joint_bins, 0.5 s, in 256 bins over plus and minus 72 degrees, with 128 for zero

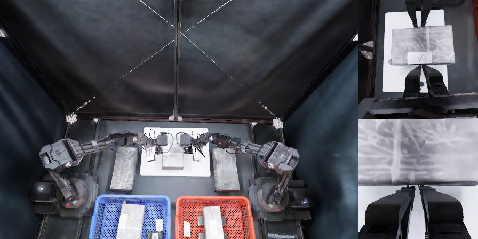R joints -37 14 23 38 32 -67, 221 -56 66, -2 54 -84, 100 2 -1, 0. L joints 36 10 27 -35 28 58, 214 71 77, 4 -55 -84, -100 -7 0, 0. Camera -211 -1 1255, 46 -2 -89, 1 -100 3

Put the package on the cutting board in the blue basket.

144 119 124 108 131 164 0 117 105 138 147 135 100 3
